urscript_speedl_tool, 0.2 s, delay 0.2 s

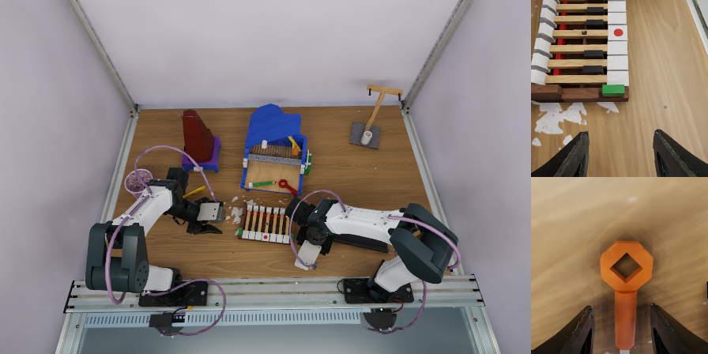R 143 946 286, 0 100 -1, -92 1 40, 37. L -147 879 333, 70 70 -9, -12 -1 -99, 43. Camera 968, -1 87 50, 100 1 0

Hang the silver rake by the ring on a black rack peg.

speedl(in_tool([-0.002, -0.002, 0.003, 0.00, 0.00, 0.00]), a=5) # right
rq_move(153) # right
speedl(in_tool([0.000, 0.000, 0.000, 0.00, 0.00, 0.00]), a=5) # left
rq_move(131) # left
